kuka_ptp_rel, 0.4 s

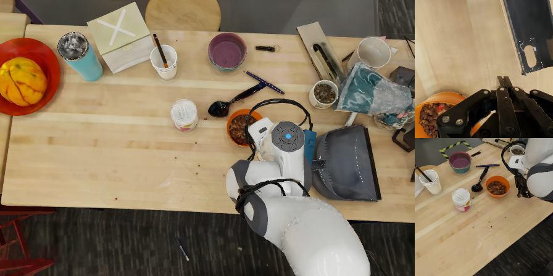R joints -15 10 11 -142 -5 153 -75, 474 -24 36, -1 0 -100, -97 25 0, 4. Camera 303 148 1130, 22 0 -98, -1 -100 0

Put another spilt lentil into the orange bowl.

PTP_REL {A1 2.27, A2 1.37, A3 0.19, A4 7.41, A5 -0.19, A6 -6.20, A7 25.53}
GRIP(0.0)
